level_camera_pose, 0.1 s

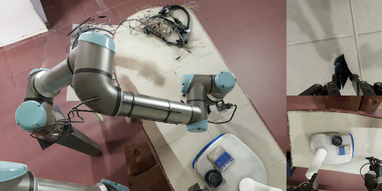R 195 715 -75, 42 87 25, -55 2 84, 87. L 301 1110 325, 0 100 0, -95 0 -32, 33. Camera 1149, 0 95 32, 100 0 0
R549679231542587525445502584087 L575778331500600500405500468033

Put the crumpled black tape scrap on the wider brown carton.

L576772331500600500405500468000
